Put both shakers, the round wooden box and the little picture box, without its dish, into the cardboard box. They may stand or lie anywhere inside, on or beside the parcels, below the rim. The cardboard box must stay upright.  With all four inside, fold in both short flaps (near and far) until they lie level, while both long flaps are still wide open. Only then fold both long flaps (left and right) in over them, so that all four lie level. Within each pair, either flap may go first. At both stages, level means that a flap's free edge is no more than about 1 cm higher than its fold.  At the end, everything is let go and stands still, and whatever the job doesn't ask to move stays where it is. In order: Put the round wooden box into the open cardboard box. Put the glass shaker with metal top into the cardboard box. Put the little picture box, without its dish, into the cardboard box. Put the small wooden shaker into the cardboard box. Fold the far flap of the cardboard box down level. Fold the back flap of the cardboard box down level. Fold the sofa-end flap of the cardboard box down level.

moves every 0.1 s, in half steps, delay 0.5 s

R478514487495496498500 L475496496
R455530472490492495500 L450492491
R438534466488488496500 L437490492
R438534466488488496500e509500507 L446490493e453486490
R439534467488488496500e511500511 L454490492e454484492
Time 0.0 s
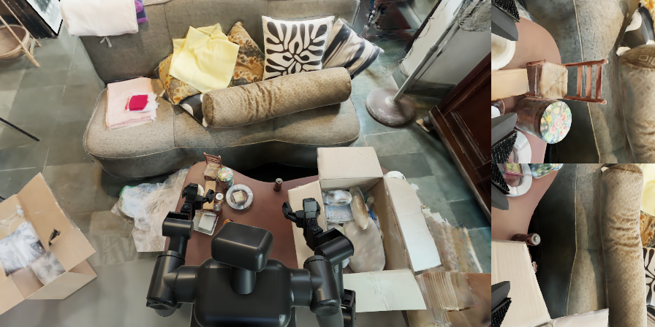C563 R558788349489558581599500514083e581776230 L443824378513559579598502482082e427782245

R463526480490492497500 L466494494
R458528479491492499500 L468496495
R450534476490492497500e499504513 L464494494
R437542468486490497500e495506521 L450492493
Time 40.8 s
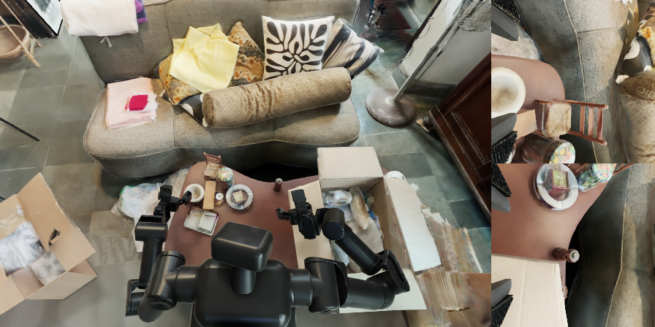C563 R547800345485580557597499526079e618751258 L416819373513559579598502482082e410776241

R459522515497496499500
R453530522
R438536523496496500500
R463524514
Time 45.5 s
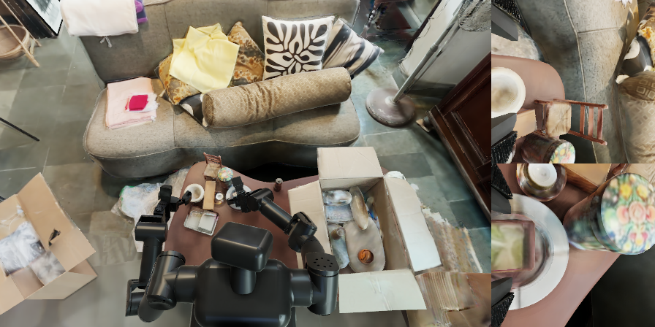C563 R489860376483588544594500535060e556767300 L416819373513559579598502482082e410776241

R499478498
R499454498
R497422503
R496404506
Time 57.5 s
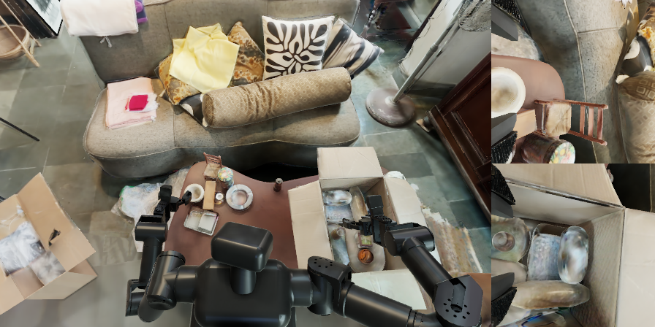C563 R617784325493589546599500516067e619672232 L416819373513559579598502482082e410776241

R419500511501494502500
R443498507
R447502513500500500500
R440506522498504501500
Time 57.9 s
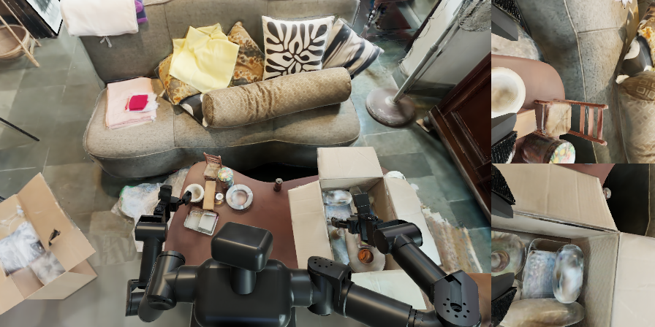C563 R604784326492588546598500517067e620673234 L416819373513559579598502482082e410776241

R424510524499504503500
R449504517
R451508523498508501500
R449514534496520501500
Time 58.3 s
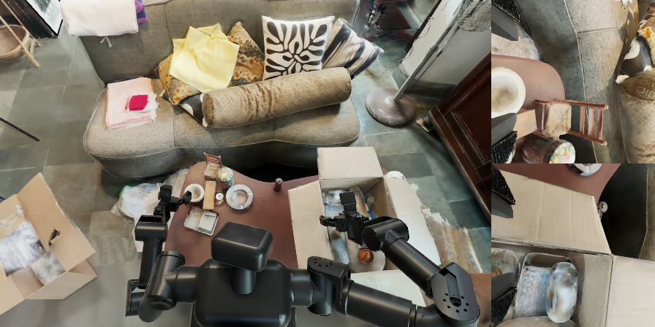C563 R593784329492588546598499518067e623676238 L416819373513559579598502482082e410776241

R434518540497522503500
R458510531499516503500
R457510533500514504500
R457516544498522501500
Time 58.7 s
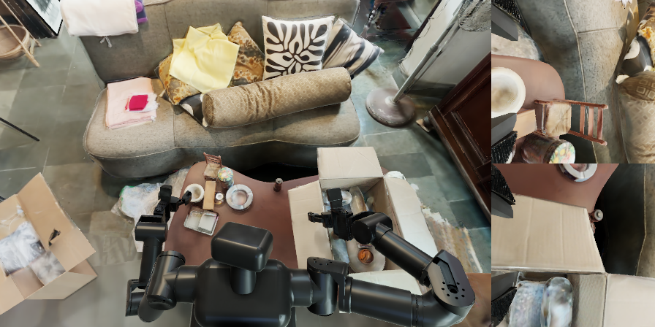C563 R581786333495589545599499513067e628686247 L416819373513559579598502482082e410776241

R440522546497524503500
R458516535498516505500
R460514536498516505500
R459518543496522501500
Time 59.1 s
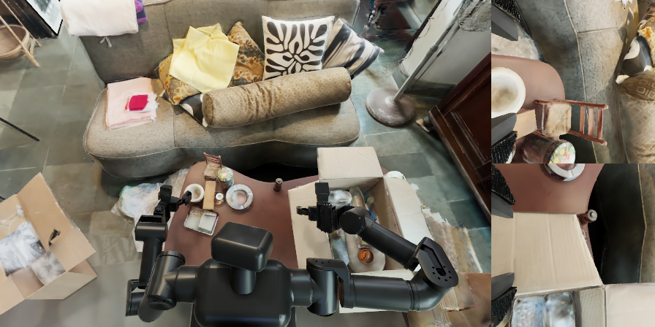C563 R572789339500590544600500500067e630707259 L416819373513559579598502482082e410776241

R443524547497522503500
R462516536499516503500
R464520535496518501500e472504557
R461524544496524500500e473476581
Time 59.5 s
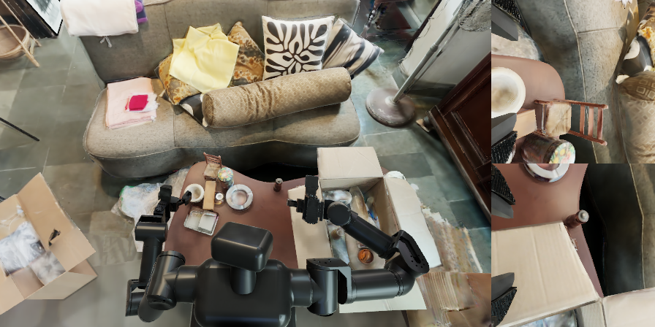C563 R563793347505591542599501486067e626731270 L416819373513559579598502482082e410776241

R453528550497524499500
R471518530497514499500
R478524532497516499500
R474532544496524501500
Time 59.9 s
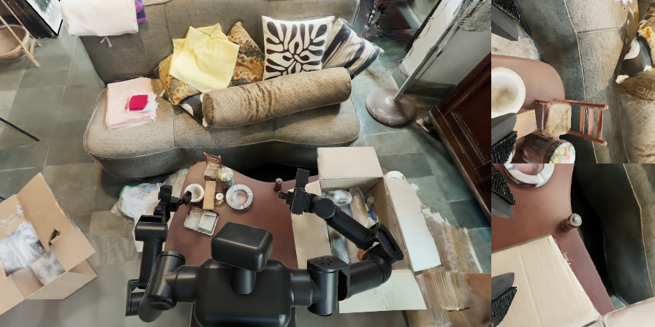C563 R554797354509592539596502471067e617742281 L416819373513559579598502482082e410776241

R467536544496524500500
R479540546497518499500e455494551
R485548551499512498500
R489554551497512499500
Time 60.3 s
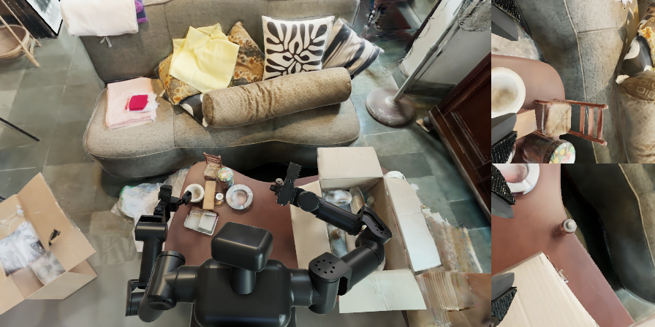C563 R547802362514592535591502458067e610740295 L416819373513559579598502482082e410776241

R494538534498510501500
R504540533500510500500e474494522
R508552538497510499500e471494524
R510556543499510496500
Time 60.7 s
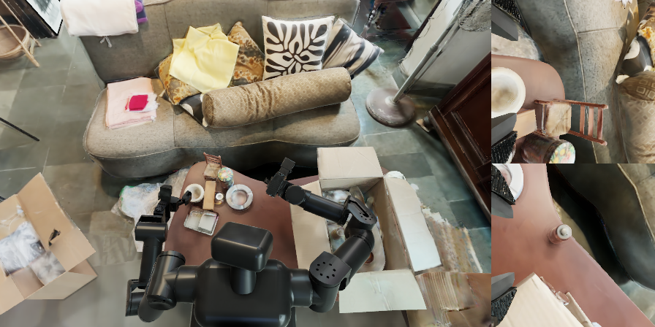C563 R541810371518593531585501447067e602740304 L416819373513559579598502482082e410776241

R510542533499508498500
R509536524498506501500
R508536522498506501500
R508532521498506501500
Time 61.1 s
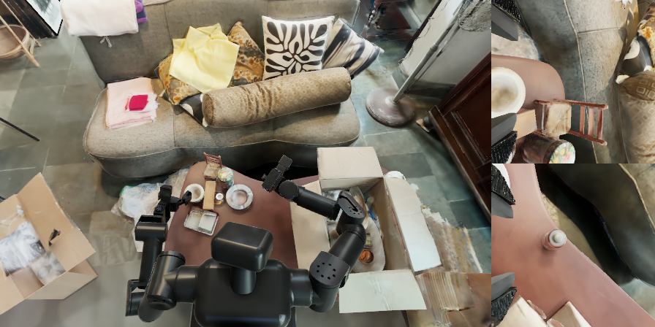C563 R540819378520594529581501441067e595741308 L416819373513559579598502482082e410776241

R506528515497506499500e482494513
R505522513e484490515
R506514515
R507510512502502499500
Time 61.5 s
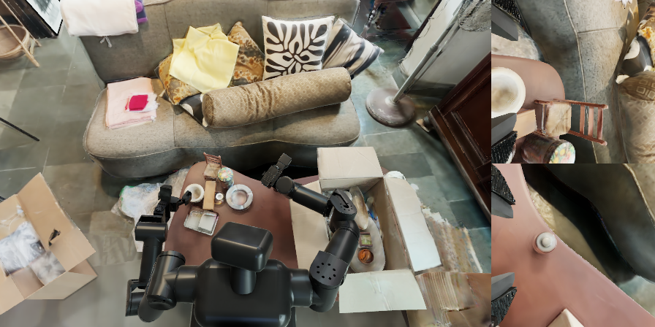C563 R541827385521594528578501437067e589742311 L416819373513559579598502482082e410776241

R504510509
R501512508500504500500
R503514507
R500512506
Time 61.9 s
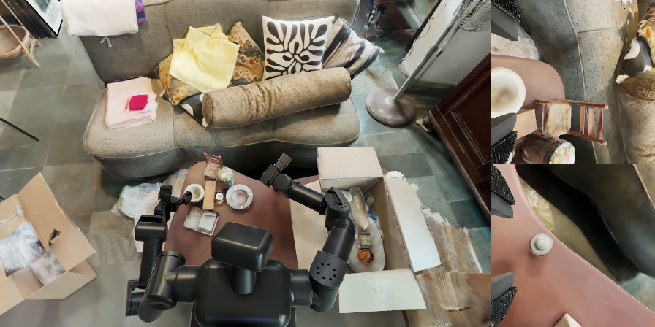C563 R542832387522594526576500435067e586742313 L416819373513559579598502482082e410776241

R501506502
Re498490505
Re500490504
R501496504
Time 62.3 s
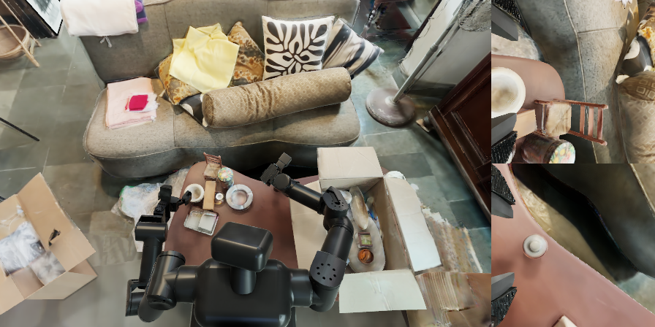C563 R542834389523594526575500434067e584743314 L416819373513559579598502482082e410776241

R500496504
hold
hold
hold
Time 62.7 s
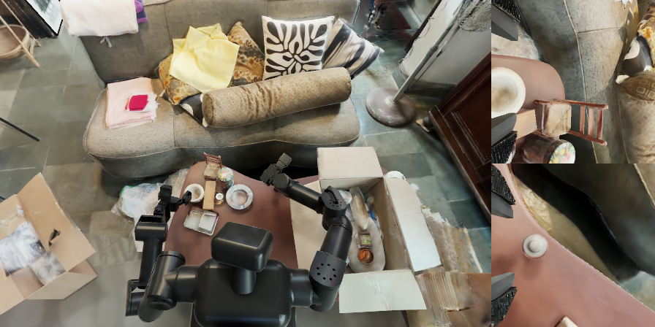C563 R543835389523594526575500434067e583743314 L416819373513559579598502482082e410776241

hold
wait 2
R507526506
R512552510
R521572509
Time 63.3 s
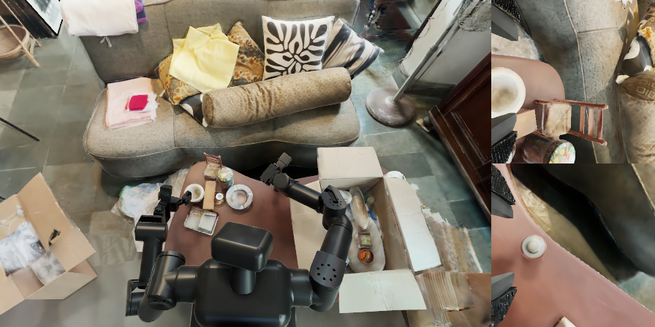C563 R543834389523594526575500434067e583742315 L416819373513559579598502482082e410776241

R522576509
R517552504
R518552504496502500500
R519562510
R520554507
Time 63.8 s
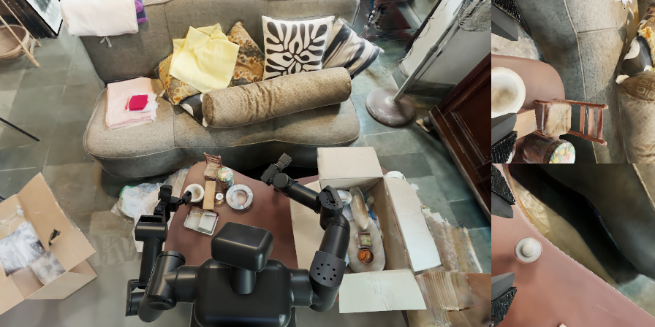C563 R544842392522594527575501434067e579744315 L416819373513559579598502482082e410776241

R520538503
R511518502499500498460
R507510495500500500460
R502504495500500500466
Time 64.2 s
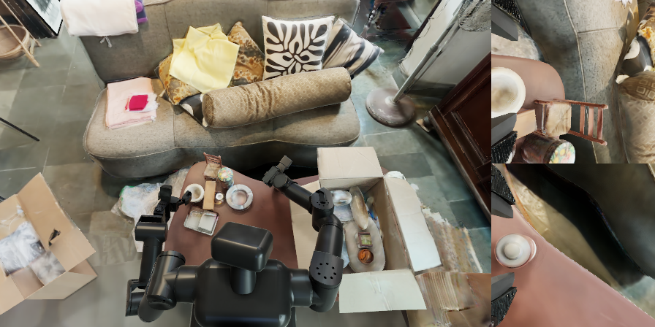C563 R546853394521594526575501434067e572748315 L416819373513559579598502482082e410776241

R500504496500500500483
R500504496500500500486
R500504496500500500486
R499504496498500501486
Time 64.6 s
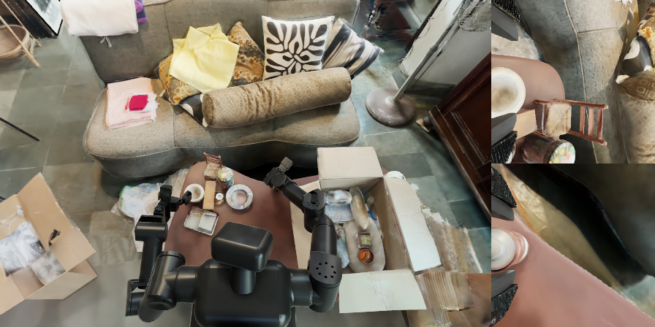C563 R548858395522594526575500434044e567750315 L416819373513559579598502482082e410776241

R499480498
R501456497
R497420503e562482496
R489400504e564478493
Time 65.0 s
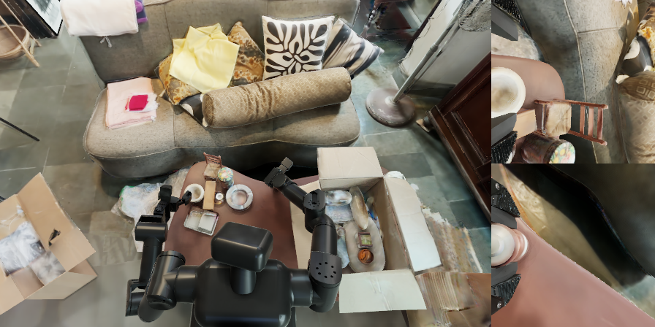C563 R548858395522594526575501434042e568749315 L416819373513559579598502482082e410776241

R476394498
R476394494
R481430501
R489472504
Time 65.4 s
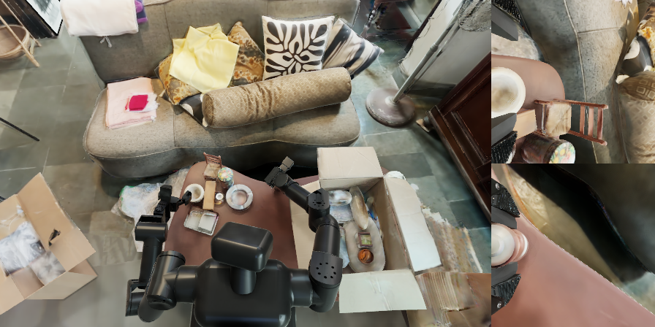C563 R550850394524594524575498434042e574747315 L416819373513559579598502482082e410776241

R496496501
hold
hold
R498470488502492499490
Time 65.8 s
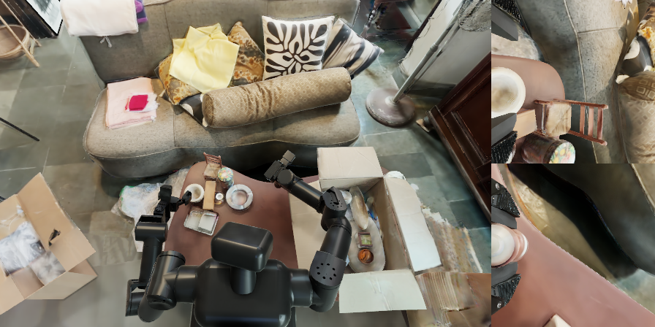C563 R547833393522594525575500434042e583743314 L416819373513559579598502482082e410776241

R493444477504482499490
R486412469504472500490
R480396458504466500490
R479384456506464500490
R477386455506462500490
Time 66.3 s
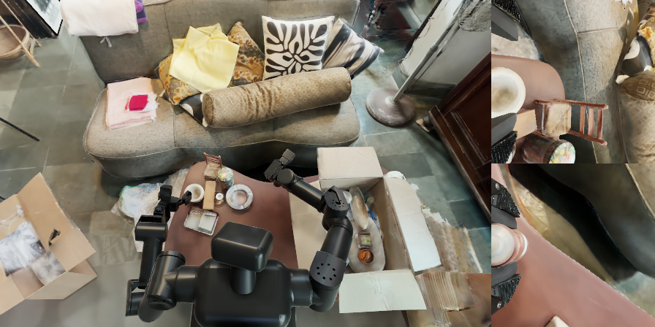C563 R546831391522594525576500435042e587741313 L416819373513559579598502482082e410776241

R485388450504460500490
R497392446504460500490
R516402441506462500490
R525412435506464500490
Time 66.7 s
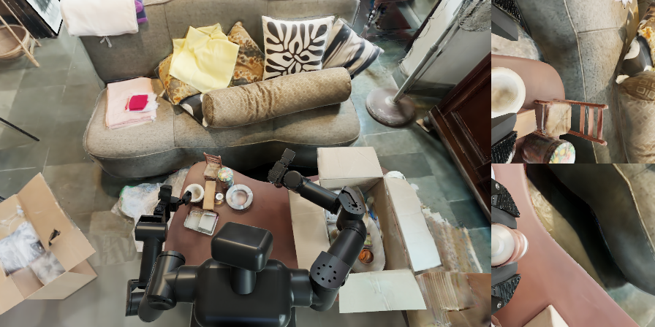C563 R545813383517593531588500452042e598734309 L416819373513559579598502482082e410776241

R534436438504474500490
R535452446504482500490e550456439
R539464449504484500490e543460439
R526476467502488499490
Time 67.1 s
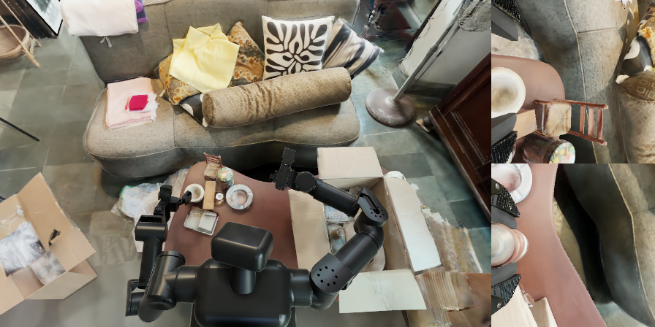C563 R545793371508593537598501478042e611724302 L416819373513559579598502482082e410776241

R530484465502490499490
R539484456502488499490
R552482451502488499490
R531484469502492499490
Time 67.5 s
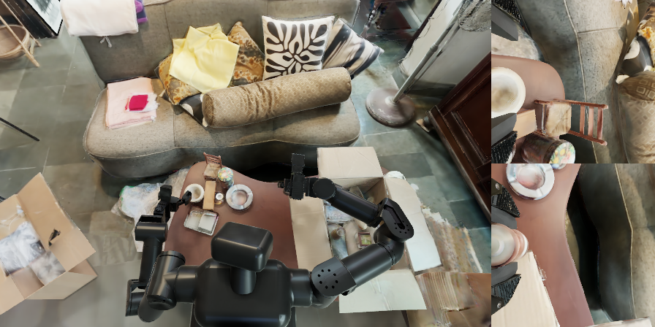C563 R553782360501592540600501493042e621716290 L416819373513559579598502482082e410776241

R533486468504492499490
R541484457502488499490
R555484452502488499490
R534486470502492499490
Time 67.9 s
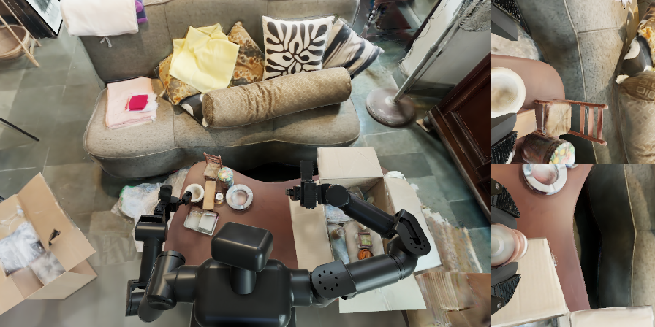C563 R560780351498592540600501501042e627712278 L416819373513559579598502482082e410776241

R536488470504492499490
R543486460504488499490
R557486453502488499490
R536488470502492499490
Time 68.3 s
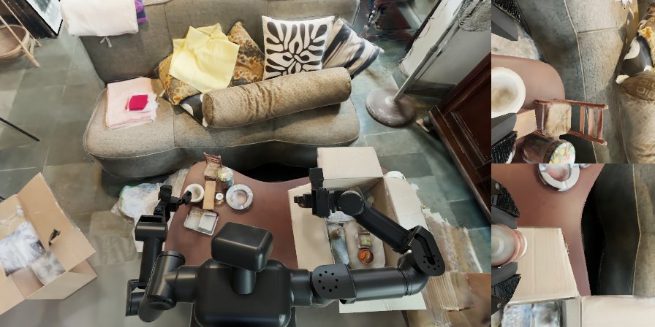C563 R568777343496591540600501508042e630709265 L416819373513559579598502482082e410776241

R541490472501492497490
R545490462502488499490
R563490457502490499490
R541492472502494499490
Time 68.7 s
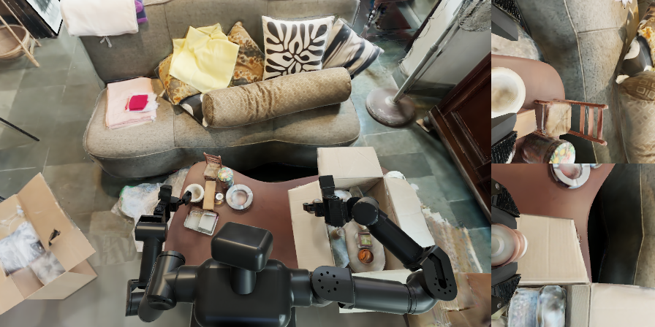C563 R577776335492591541599501515042e631706251 L416819373513559579598502482082e410776241

R540494474499494498490e488490457
R549496467497492499490e486490452
R566498458497494497490
R543496473
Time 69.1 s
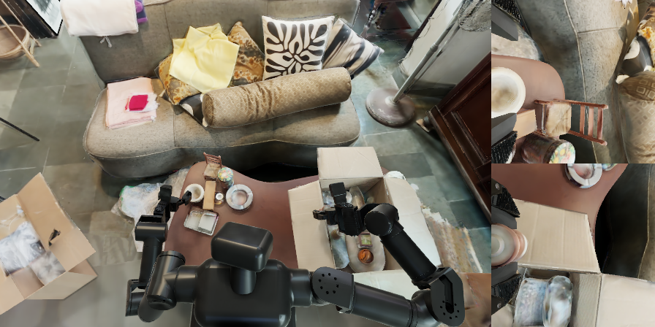C563 R586774327490591541597501522042e630704239 L416819373513559579598502482082e410776241

R542500476499496498490
R552508468497490499490
R562508460497492499490e474496443
R533504473e480478458
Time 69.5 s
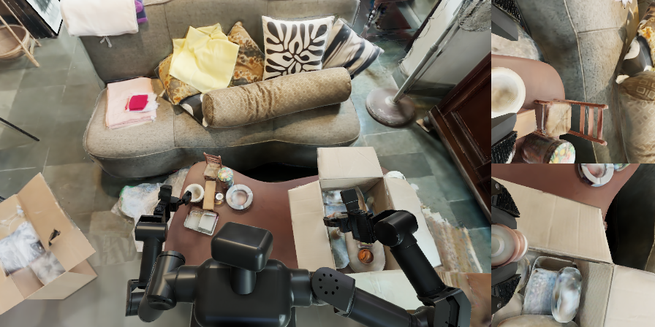C563 R596774320489592539596500527042e628704229 L416819373513559579598502482082e410776241

R527524470497494499490
R530542467496490500490
R532554454494492500490
R514538469496494501490
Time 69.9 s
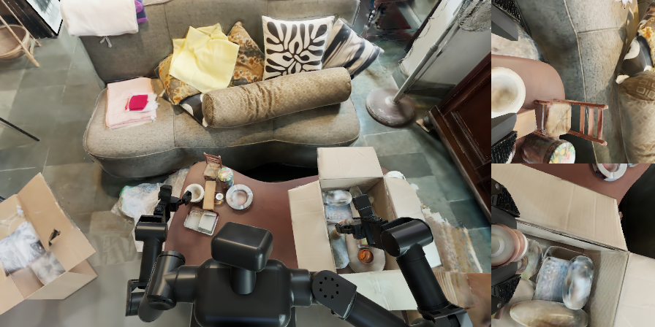C563 R606775315488592537595500532042e624706220 L416819373513559579598502482082e410776241

R504546475496496501490
R500560478498494501490
R501574468496494501490e493484492
R497552475496496501490e497484499
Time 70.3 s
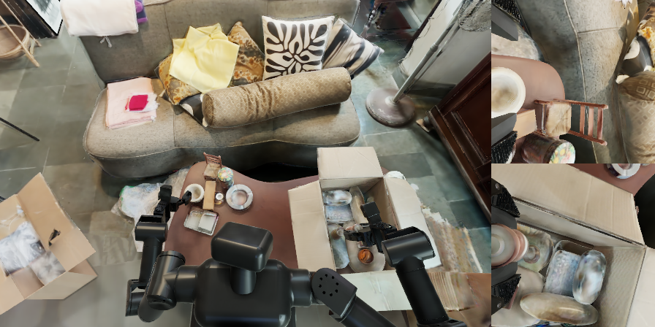C563 R614781309487593536593499537042e620704213 L416819373513559579598502482082e410776241

R500552477496496500490
R502562482497494499490
R499576475494496502490
R497554482
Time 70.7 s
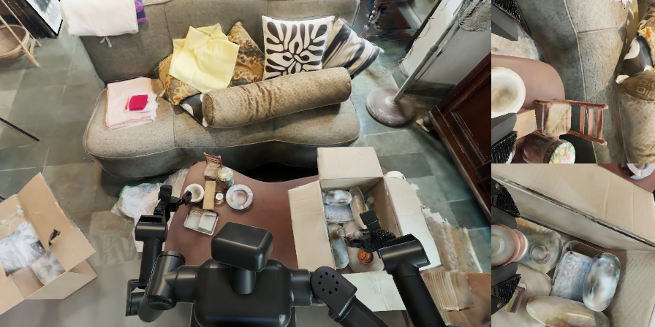C563 R614791305486593534591499541042e618702210 L416819373513559579598502482082e410776241

R500554487
R502564493
R500576489
R499552492e514502525
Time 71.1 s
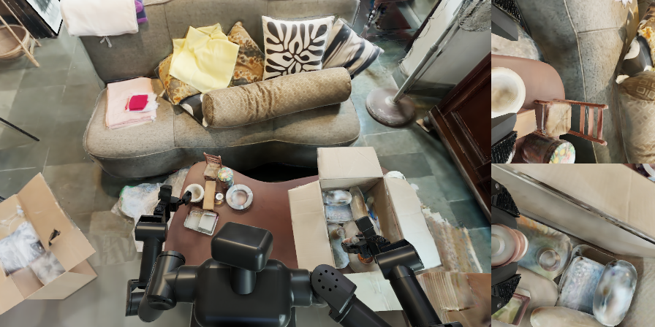C563 R615803301485594532590499544042e619701210 L416819373513559579598502482082e410776241

R499544496e514500525
R500544496
R500544494
R503536497
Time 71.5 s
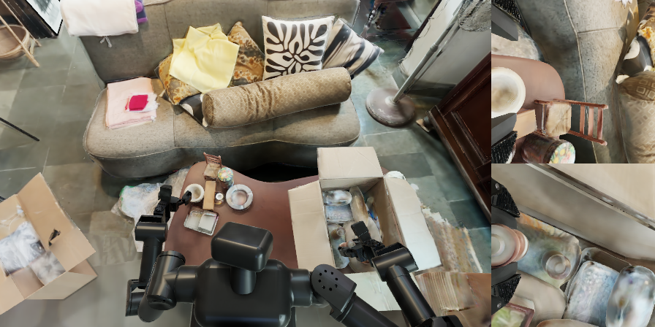C563 R615815300485594531590500544042e621703214 L416819373513559579598502482082e410776241

R502528499
R502522499
R500518500
R501516502
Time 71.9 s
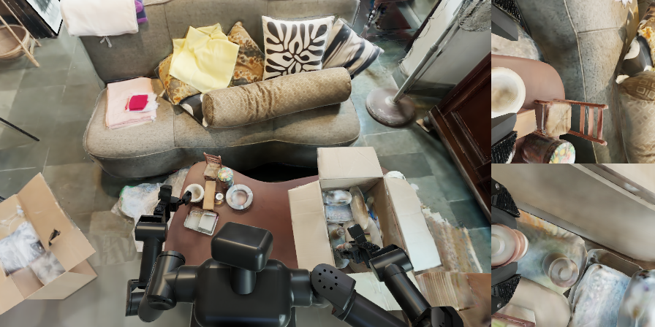C563 R614823299484594531590501544042e624705218 L416819373513559579598502482082e410776241

R503514501
R503514501
R503514501
R501510502
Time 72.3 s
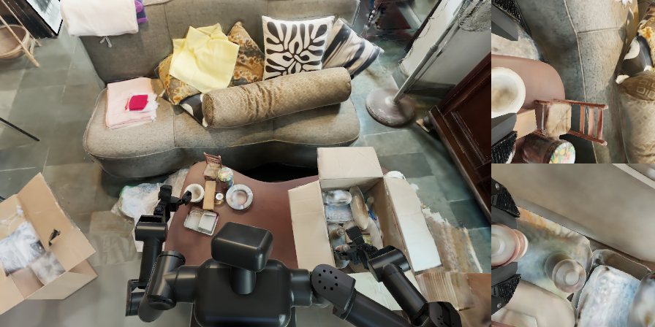C563 R614828299484594531590501544042e625707221 L416819373513559579598502482082e410776241

R500504500500498500523
R501500502502498499523
R503500501502500499519
R501500497500500500509
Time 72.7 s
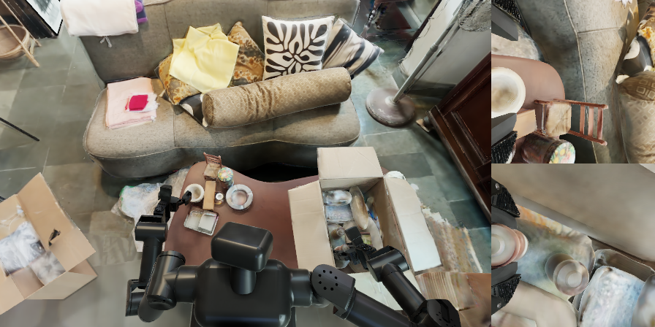C563 R614831299484594531590501544042e626707222 L416819373513559579598502482082e410776241

hold
hold
hold
hold
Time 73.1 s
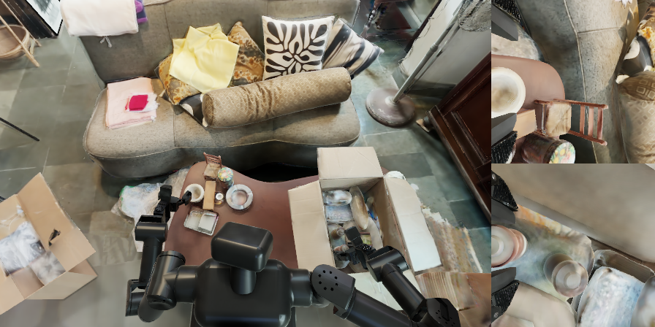C563 R614831300484594531590500544061e626708223 L416819373513559579598502482082e410776241

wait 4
R500472500
R500442500
R498408507
R497390510
R497386527507512495460
R497392542511524494460e481480473
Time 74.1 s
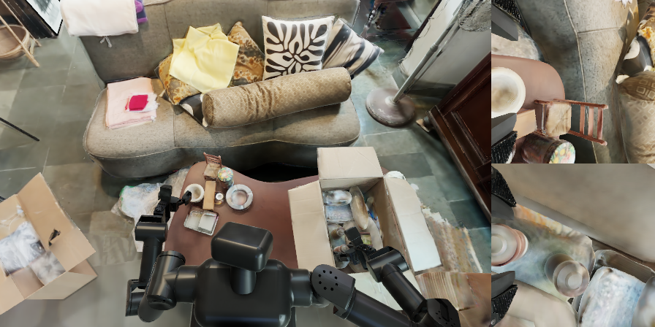C563 R615830299484594531590501544063e625706221 L416819373513559579598502482082e410776241

R493398560515530494460e491496488
R497404565514532493461
R489422573517534494473
R481438580517532494485
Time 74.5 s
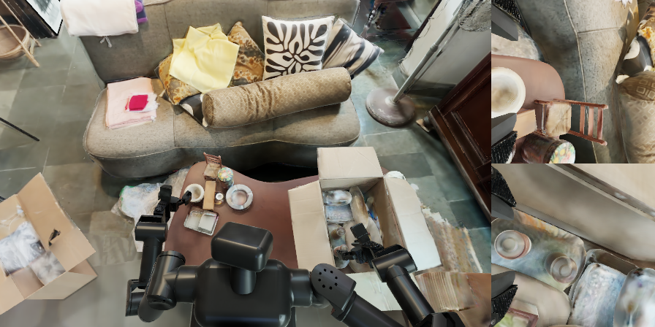C563 R615810299486594532592500540058e621702214 L416819373513559579598502482082e410776241

R475460576514532497500
R476474573514532497500
R483488545508522499500
R477498541506518500500
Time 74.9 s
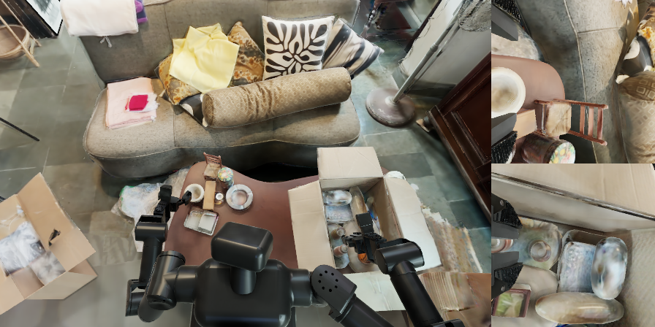C563 R613792311499591542599494515001e620702213 L416819373513559579598502482082e410776241

R472498555508526499500
R467502549507520502500
R468504546507520502500
R467502555509526501500
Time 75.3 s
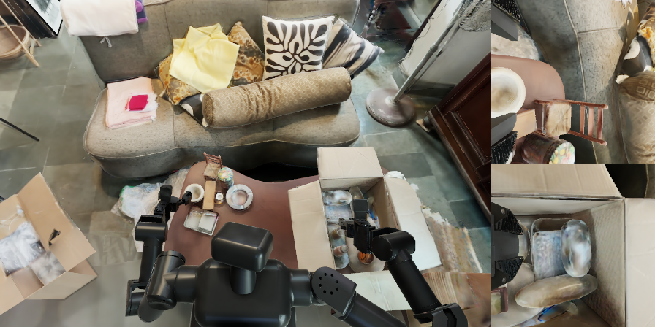C563 R609786324511587549599491494000e625705222 L416819373513559579598502482082e410776241

R464502548507520502500
R468504546506522500500
R468502557508528499500
R466504547505522502500
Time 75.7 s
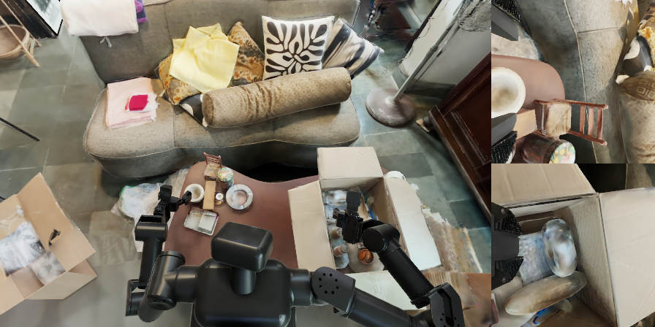C563 R606785335521583551597491476000e629707233 L416819373513559579598502482082e410776241

R473506547505522502500
R474504557508528499500
R471504549508522499500
R475506548506522500500
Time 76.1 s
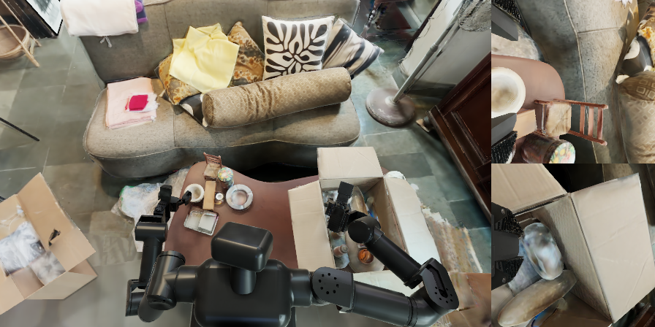C563 R599784347531579552590493458000e631710249 L416819373513559579598502482082e410776241

R476506556508528499500
R475504548508522499500e468532580
R477508547506522498500e458492593
R479508557508528499500
